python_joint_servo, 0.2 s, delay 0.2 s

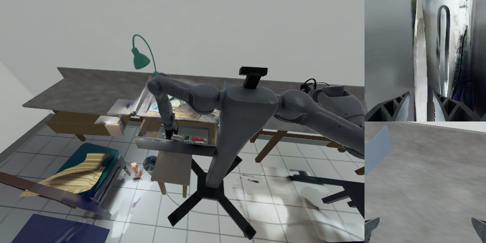R joints 13 35 -12 -119 67 33 32, 350 -408 261, 76 30 -57, 35 -93 -2, 82. L joints 177 24 -97 -93 -24 6 -20, 117 439 -134, -20 0 -98, -98 1 20, 21. Camera -533 233 810, 69 9 -72, 13 -99 0
right.servo_j([0.221, 0.606, -0.207, -2.070, 1.164, 0.578, 0.563])
right.gripper.move(0.082)
left.servo_j([3.087, 0.422, -1.691, -1.630, -0.414, 0.097, -0.350])
left.gripper.move(0.021)

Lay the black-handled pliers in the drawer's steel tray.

left.servo_j([3.079, 0.426, -1.685, -1.629, -0.414, 0.097, -0.356])
left.gripper.move(0.023)
